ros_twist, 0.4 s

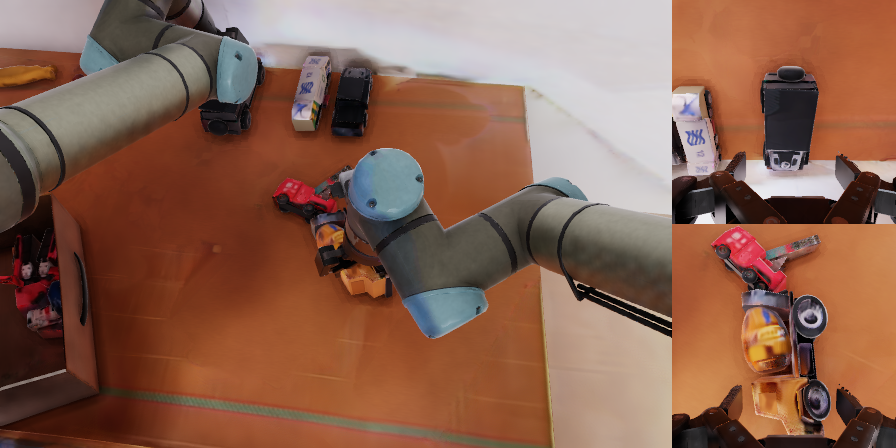R 406 -2 75, 23 9 -97, 34 -94 0, 88. L 762 266 155, 39 -3 -92, 11 99 1, 86. Camera -7 -16 856, 52 7 -85, 4 -100 -5

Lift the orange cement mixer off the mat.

right_twist: {linear: {x: 0.007, y: 0.001, z: -0.025}, angular: {x: 0.00, y: 0.00, z: 0.00}}
right_gripper: {position: 0.088}
left_twist: {linear: {x: 0.000, y: 0.000, z: 0.000}, angular: {x: 0.00, y: 0.00, z: 0.00}}
left_gripper: {position: 0.085}
